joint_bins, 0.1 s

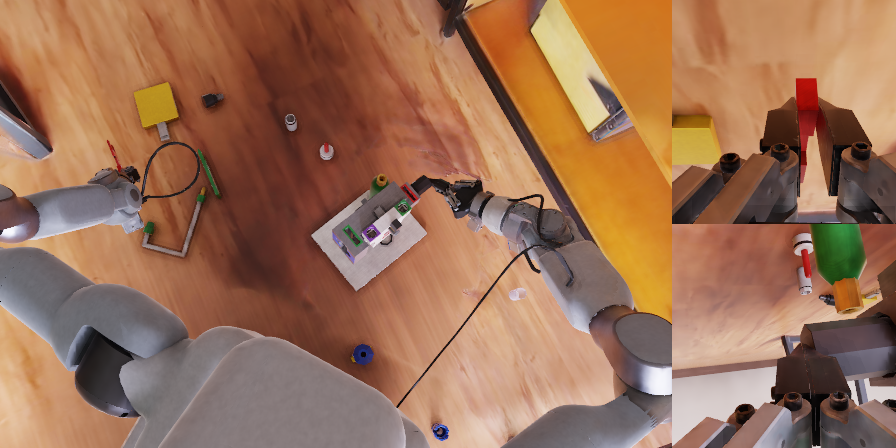R joints 10 59 -97 61 -100 -21 35, 535 -12 222, 15 86 -49, -97 23 10, 0. L joints 53 -15 43 -77 52 18 27, 254 674 69, 29 48 -83, -80 59 6, 10. Camera 122 3 1427, 19 10 -98, 46 -89 0

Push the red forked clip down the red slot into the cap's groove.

128 128 128 128 128 128 128 0 123 129 126 124 126 116 136 0
